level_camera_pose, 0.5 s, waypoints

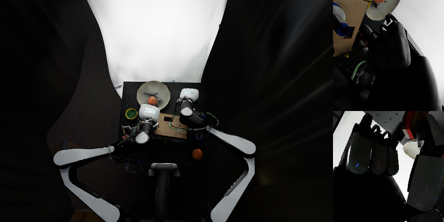R 109 1114 469, -40 90 14, -35 -1 -94, 17, tips 41 92 67, 43 53 75, 23 76 1, 39 72 -12, 53 71 -25. L -71 1027 336, 38 93 -3, 9 0 100, 47, tips 33 -108 77, 36 -39 86, 15 -76 10, 30 -76 -4, 44 -76 -15. Camera 1184, 1 93 37, 100 -1 0
R527778367460590514465499406017t500500500i500500500m500500500r500500500l500500500 L482757334538593497509500600047t500500500i500500500m500500500r500500500l500500500

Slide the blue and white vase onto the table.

R527767365453586517465499406030t500503501i500497501 L486763334550586494511500599032t500502500i500498499
